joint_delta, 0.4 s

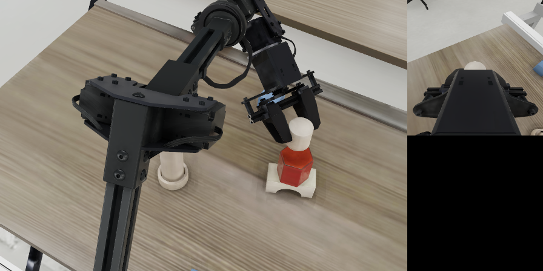R joints 10 38 -22 -39 111 129, 359 -35 111, -44 -70 -57, -85 52 2, 28. Camera -23 -120 583, 54 29 -79, 48 -88 0

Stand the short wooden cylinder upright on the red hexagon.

R498504515508483518489
